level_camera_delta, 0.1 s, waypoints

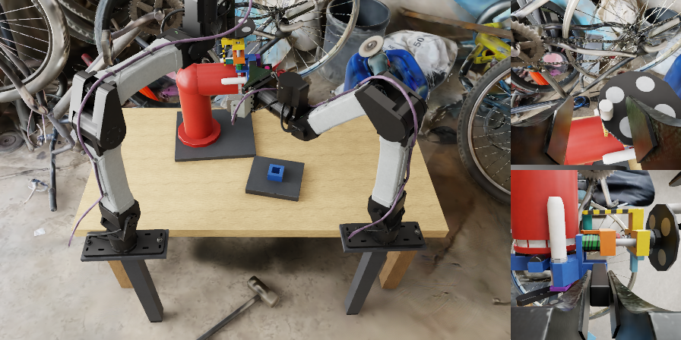R -7 695 964, -68 -4 73, 0 -100 -5, 18. L -98 572 1025, 9 11 99, 100 0 -9, 60. Camera 1402, 0 75 66, 100 0 0

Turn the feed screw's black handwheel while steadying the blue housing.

R499503498501499503482 L500504502499500501501
